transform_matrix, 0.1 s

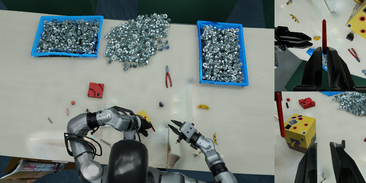R 236 -152 150, 53 77 -35, 82 -57 0, 16. L 217 -54 191, 14 -62 -77, 55 69 -46, 6. Camera 42 -8 1158, 31 1 -95, 7 -100 1
right matrix: 0.196 0.823 0.533 0.236 0.284 -0.568 0.773 -0.152 0.938 0.000 -0.345 0.150; gripper: 0.016
left matrix: -0.825 0.549 0.136 0.217 0.360 0.695 -0.622 -0.054 -0.436 -0.464 -0.771 0.191; gripper: 0.006

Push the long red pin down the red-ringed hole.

right matrix: 0.196 0.823 0.534 0.236 0.284 -0.569 0.772 -0.152 0.939 0.001 -0.345 0.150
left matrix: -0.734 0.598 0.321 0.245 0.460 0.786 -0.413 -0.021 -0.499 -0.155 -0.852 0.180; gripper: 0.000
